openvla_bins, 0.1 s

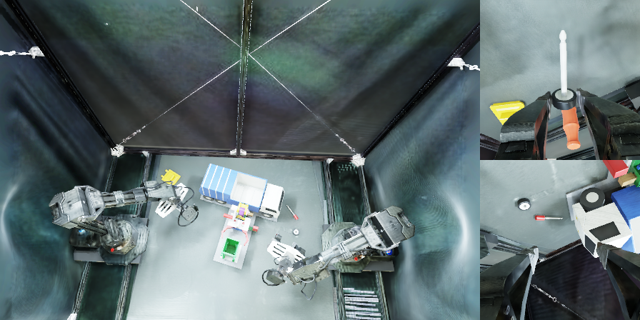R 174 305 1080, 4 -19 98, -85 -52 -7, 63. L -295 187 1225, -18 36 92, -59 71 -39, 28. Camera 1257, 3 -44 -90

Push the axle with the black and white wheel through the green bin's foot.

128 128 128 128 128 128 255 131 133 125 128 131 132 0
